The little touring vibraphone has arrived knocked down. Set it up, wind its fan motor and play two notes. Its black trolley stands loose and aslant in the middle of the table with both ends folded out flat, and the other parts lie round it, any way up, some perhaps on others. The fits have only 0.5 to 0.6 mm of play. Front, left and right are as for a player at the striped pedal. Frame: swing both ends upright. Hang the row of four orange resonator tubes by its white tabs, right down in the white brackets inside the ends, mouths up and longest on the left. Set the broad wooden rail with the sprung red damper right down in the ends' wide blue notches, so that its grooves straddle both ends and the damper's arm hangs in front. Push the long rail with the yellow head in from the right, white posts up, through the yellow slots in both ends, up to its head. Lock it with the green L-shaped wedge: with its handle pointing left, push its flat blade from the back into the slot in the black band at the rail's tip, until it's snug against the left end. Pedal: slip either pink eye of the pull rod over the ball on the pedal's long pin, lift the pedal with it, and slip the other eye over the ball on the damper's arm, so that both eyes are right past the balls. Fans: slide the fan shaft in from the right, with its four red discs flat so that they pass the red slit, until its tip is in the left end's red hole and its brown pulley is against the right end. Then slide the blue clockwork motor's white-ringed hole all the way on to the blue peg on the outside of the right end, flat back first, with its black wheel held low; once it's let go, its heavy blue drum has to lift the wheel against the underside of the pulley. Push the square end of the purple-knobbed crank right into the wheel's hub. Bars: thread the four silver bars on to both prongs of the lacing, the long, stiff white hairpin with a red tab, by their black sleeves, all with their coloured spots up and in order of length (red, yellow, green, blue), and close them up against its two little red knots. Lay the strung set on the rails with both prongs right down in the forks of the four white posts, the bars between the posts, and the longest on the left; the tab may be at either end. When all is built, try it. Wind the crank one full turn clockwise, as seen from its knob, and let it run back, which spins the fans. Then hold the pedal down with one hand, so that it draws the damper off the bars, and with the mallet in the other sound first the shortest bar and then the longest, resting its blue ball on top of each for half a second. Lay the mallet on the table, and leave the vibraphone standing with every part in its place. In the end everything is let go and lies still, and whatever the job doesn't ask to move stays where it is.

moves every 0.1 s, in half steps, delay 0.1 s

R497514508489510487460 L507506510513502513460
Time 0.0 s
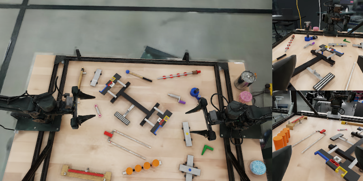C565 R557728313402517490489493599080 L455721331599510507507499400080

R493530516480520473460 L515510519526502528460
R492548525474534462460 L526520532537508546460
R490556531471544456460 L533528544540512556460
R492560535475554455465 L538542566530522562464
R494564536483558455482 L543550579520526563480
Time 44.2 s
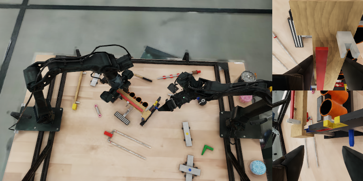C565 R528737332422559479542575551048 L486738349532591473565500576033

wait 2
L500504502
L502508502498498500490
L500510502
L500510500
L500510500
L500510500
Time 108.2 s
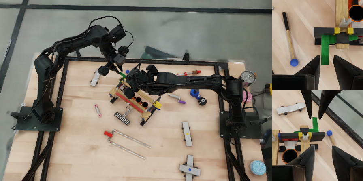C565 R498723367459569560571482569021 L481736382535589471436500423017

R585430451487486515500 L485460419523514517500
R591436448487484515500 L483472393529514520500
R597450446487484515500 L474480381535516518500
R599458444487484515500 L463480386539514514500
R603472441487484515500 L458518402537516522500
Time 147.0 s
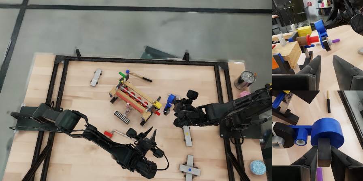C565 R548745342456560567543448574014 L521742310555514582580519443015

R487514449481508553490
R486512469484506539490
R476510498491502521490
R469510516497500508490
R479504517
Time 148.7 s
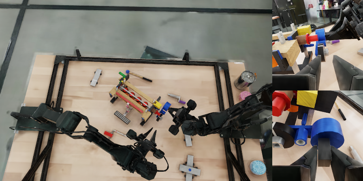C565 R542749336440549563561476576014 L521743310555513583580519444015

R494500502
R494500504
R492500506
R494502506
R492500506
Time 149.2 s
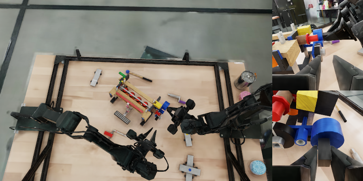C565 R540749337440548564561477576014 L521743310555513583580519444015

R492502506
R492500504
R492500506
R492500506
R494500504
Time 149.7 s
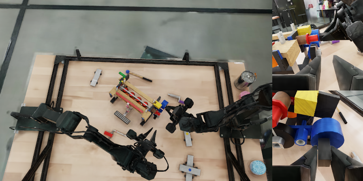C565 R538749338440548564561477576014 L521743310555513583580519444015

R494500502
R494502504
R492500506
R490500507
R490498505
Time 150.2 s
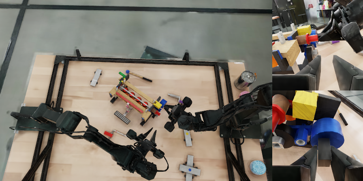C565 R537749340440548564561477576014 L521743310555513583580519444015

R492500504
R492500506
R490500507
R494500504
R500500500
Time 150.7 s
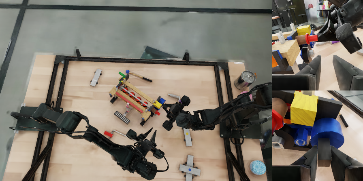C565 R535749341440548564561477576014 L521743310555513583580519444015

hold
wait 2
R500502500496500502490
R498502500492500506490
R498504500491500509490
R498504502491500509490
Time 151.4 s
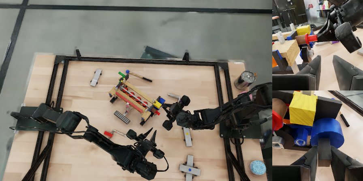C565 R535749341439548562562480576014 L521743310555513583580519444015

R498504500489498509490
R500504500489498509490
R500504502491500509490
R500504500491500509490
R500502500494500504490
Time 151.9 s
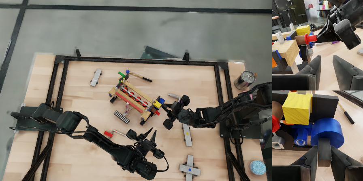C565 R535750341435549558562492578014 L521743310555513583580519444015

hold
hold
hold
R500502500500500500514
R500500500500500500506
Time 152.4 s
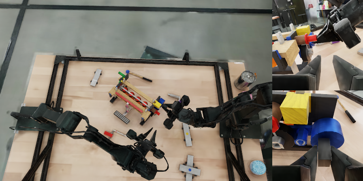C565 R535750341434549557563494578014 L521743310555513583580519444015

hold
R502504500
R502504498
hold
hold
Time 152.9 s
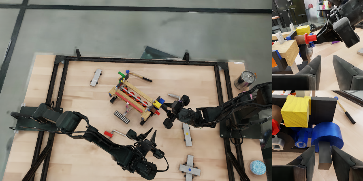C565 R534750341434548557563495577020 L521743310555513583580519444015

R519484481
R540470463
R541454477495486486500
R532448502492474470500
R539492550487470455500
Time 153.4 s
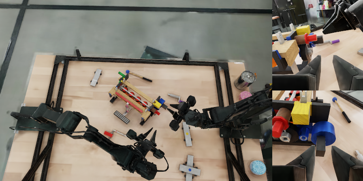C565 R541743338434554553559492581020 L521743310555513583580519444015

R551538583487474447500
R568560590477478451500
R577556577472482462500
R572540556471486478500
R559524538473488490500
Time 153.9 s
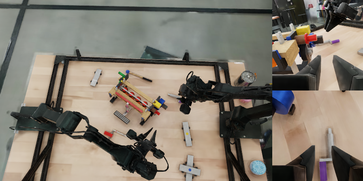C565 R556752355452583527538492592020 L521743310555513583580519444015

R529510518484492497500
R508502505
hold
hold
hold
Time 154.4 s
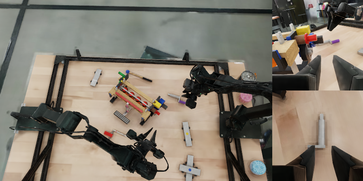C565 R562754358453587517534500594020 L521743310555513583580519444015

hold
R486522507502500500507
R475544512502500500507
R473548510500500500505
R476542508
R478538507
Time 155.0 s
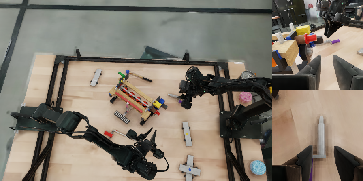C565 R558761360453586517533499594026 L521743310555513583580519444015

R478538507
R488522503
R494506502
hold
hold
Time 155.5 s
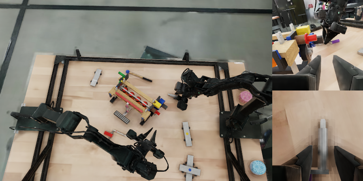C565 R554767361453587517533499594026 L521743310555513583580519444015

hold
R500498502502500502474
R500500500500500500474
R502502498500500500486
R500500500500500500489
R500500500500500500489
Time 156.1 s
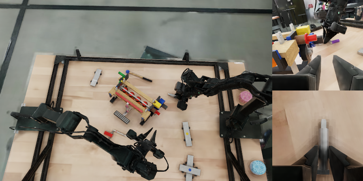C565 R554767361453586518534499594012 L521743310555513583580519444015

R500500500500500500489
R500474500
R500446500
R502438500
R502442498
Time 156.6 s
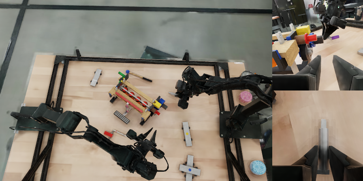C565 R555761361453587518534499594012 L521743310555513583580519444015

R500464500
R500488498
hold
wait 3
R498490470499496492490 L500508504484504495500
R494482438499492488490 L501516510467508488500
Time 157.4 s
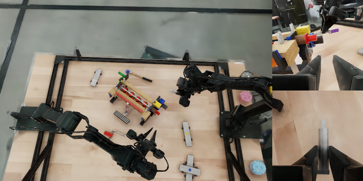C565 R554754360453587517533499594012 L521743310555514582580518443015

R500472406501486482490 L497520508451514483500
R511466389501482480490 L494520506445516481500
R529456388505480478490 L494514500453516485500
R539454391509482479490 L494510498463512486500
R487472419506516496490 L498502500482506493500
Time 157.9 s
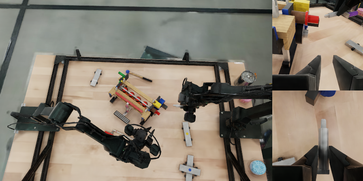C565 R558746336466593513519493598012 L520747311566536566574483435015

R430492442503548510490 L500500500494502498500
R405508454497562522490
R407516454494558526490
R428520466493542522490
R442518478495530518490
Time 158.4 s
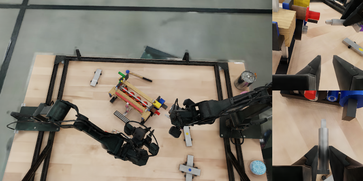C565 R542746322464590527555497584012 L519747311568539563573478435015

R460518499499514508490
R467516514500506502490
R483510513
R494504502
hold
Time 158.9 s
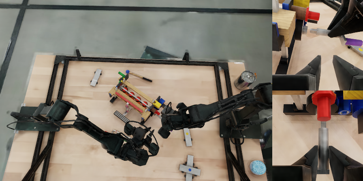C565 R534750323463588530563500578012 L519747311568539563573478435015

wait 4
R498500500
R500502500500500502490
hold
R500500500502500504490
hold
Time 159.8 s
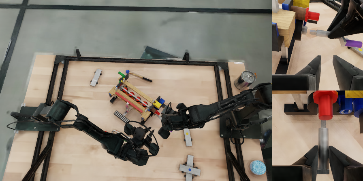C565 R534750323462588530563500578012 L519747311568539562573478435015

R498500500502502504490
R496500502
R492500506
R490500507
R494502504
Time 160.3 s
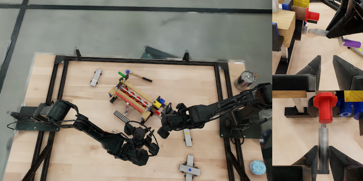C565 R533750323461587532564501577012 L519747311568539562573478435015

R494502504
R494502504
R492500504
R492500504
R494502506
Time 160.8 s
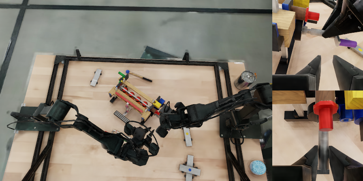C565 R531750324461587531564501577012 L519747311568539562573478435015

R492500506
R492500506
R494500502
hold
hold
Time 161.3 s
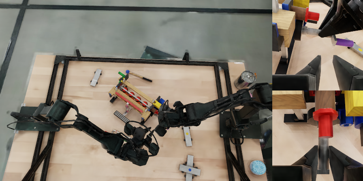C565 R530750325461587531564501577012 L519747311568539562573478435015

hold
hold
hold
hold
R500500500
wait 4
R500500500500500500514
R500500498500500500506
hold
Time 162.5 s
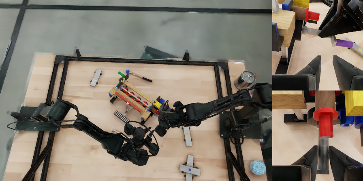C565 R530750325461586531564501577017 L519747311568539562573478435015

hold
hold
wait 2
R511474491 L488470495496508504500
R523448481 L477438491490518507500
R509442457502488494500 L455410489485528511500
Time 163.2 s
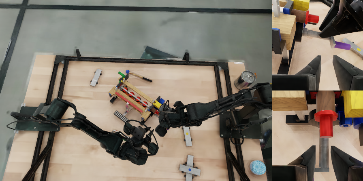C565 R531747324461586532564501577018 L518743310569541559571478433015

R490450442505480488500 L439400486483534513500
R461472414511466479500 L419406489483538513500
R443494397514456475500 L409414490485540511500
R443510385516450473500 L397428490485540511500
R449514383516450475500 L391434491485540509500
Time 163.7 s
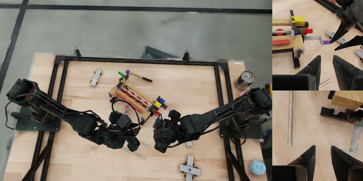C565 R524740305467590529541486590018 L500720307578555529550473418015

R438526410509468485500 L381450491486542507500
R422532435502484496500 L377460492486542505500
R401536488491506511500 L373478492486544505500
R387534523483520521500 L371486492486544503500
R389532547482528525500 L375500490488542501500
